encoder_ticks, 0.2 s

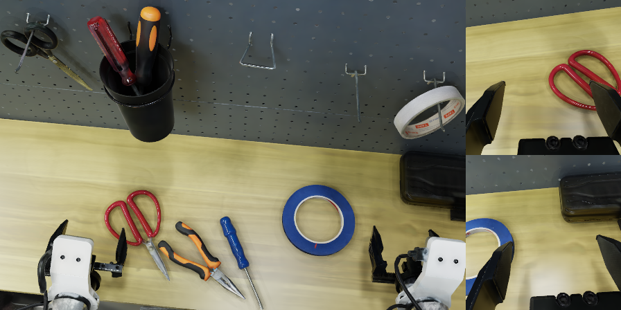R joints -29 -17 -13 62 11 -22 22, 321 -235 65, 90 8 -43, 6 -100 -6, 83. L joints -17 13 9 55 -1 -32 -5, 275 237 57, 90 7 -42, 1 -99 -16, 83. Camera 119 2 826, 37 4 -93, 12 -99 0
1713,1849,1905,2751,2178,1797,2301,83,1858,2200,2151,2672,2036,1682,1997,83

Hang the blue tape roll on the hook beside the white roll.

1753,1851,1933,2631,2165,1893,2279,77,1858,2200,2151,2672,2036,1682,1997,83
